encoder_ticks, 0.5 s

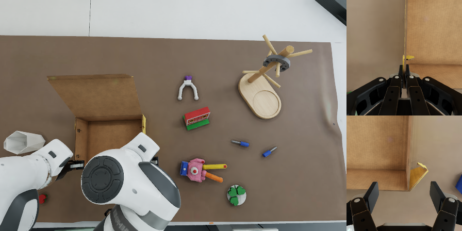R joints 51 19 0 -96 1 114 46, 399 102 125, -2 0 -100, 8 -100 -1, 74. L joints 0 -25 -15 -151 -8 128 -9, 385 337 83, -1 0 -100, 7 -100 0, 6. Camera 462 0 751, 15 -2 -99, 1 -100 2
2627,2264,2044,954,2055,3343,2575,74,2053,1768,1879,325,1962,3506,1948,6

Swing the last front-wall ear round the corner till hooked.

2634,2250,2039,893,2044,3398,2605,74,2053,1768,1879,325,1962,3506,1948,0
